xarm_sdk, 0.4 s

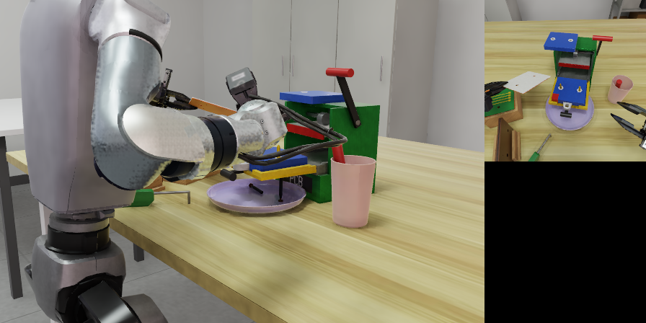R 218 -98 193, 59 80 -6, -75 53 -39, 28. L 313 221 175, 69 -67 -26, 39 5 92, 3. Camera -265 -676 291, 61 76 -22, 78 -62 0
right.set_servo_cartesian([217.8, -98.4, 192.7, -98.1, 66.8, -43.9])
right.set_gripper_position(282)
left.set_servo_cartesian([312.8, 221.4, 174.9, 105.6, 17.0, 50.5])
left.set_gripper_position(28)

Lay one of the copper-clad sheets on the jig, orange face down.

right.set_servo_cartesian([232.3, -85.8, 212.1, -92.7, 55.5, -28.7])
right.set_gripper_position(285)
left.set_servo_cartesian([299.9, 163.8, 189.9, 104.9, 24.5, 36.8])
left.set_gripper_position(0)
